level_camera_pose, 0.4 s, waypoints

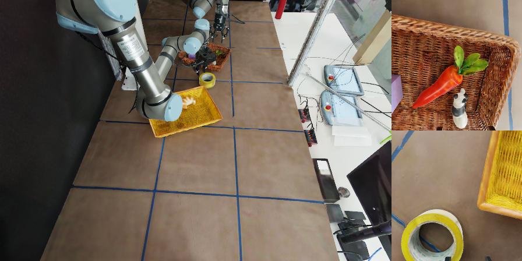R 25 880 1069, -1 100 2, -84 0 -55, 42. L 142 836 1337, -8 94 -33, 97 0 -25, 55. Camera 1004, -1 82 58, 100 1 0
R506720517499600502416500445042 L536709584492594467597500475055

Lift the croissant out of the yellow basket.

R499717495490599511467507406067 L536709584492594467597500474055
